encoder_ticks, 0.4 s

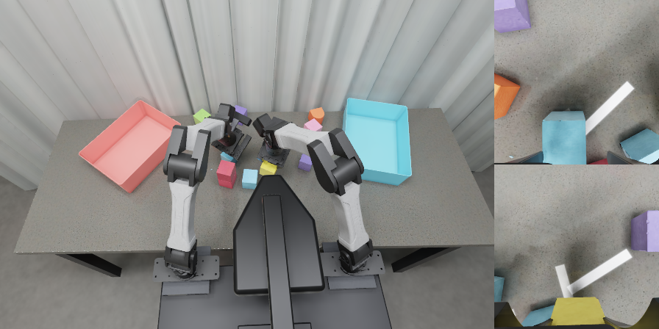R joints 30 124 85 -36 13 55, 375 -32 94, 33 -7 -94, -42 -90 -8, 47. L joints -15 129 86 -25 8 19, 437 120 77, 31 -23 -92, -59 -81 1, 74. Camera -179 47 1062, 50 1 -87, -3 -100 -2
2393,3458,3012,1636,2201,2671,47,1873,3513,3023,1759,2143,2266,74

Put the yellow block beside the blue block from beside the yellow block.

2396,3468,2984,1659,2212,2716,30,1883,3501,3044,1757,2147,2269,74
